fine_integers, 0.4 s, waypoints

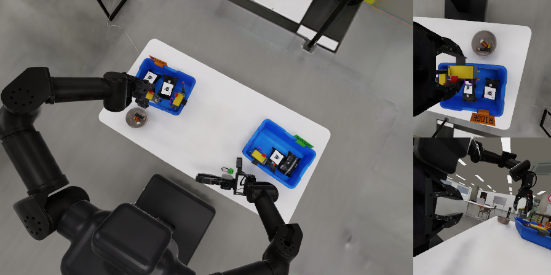R 259 -52 127, -38 92 -9, 26 1 -96, 41. L 464 362 153, 12 1 -99, 98 17 12, 71. Camera 292 -82 1152, 15 9 -98, 52 -85 0
25861,-5197,12749,-15792,-5264,1080,4053,46372,36196,15282,19720,23382,1307,7132

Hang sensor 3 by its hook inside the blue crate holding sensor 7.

25859,-5177,12755,-15805,-5260,1075,4185,46823,37398,12372,20294,22879,1376,2966
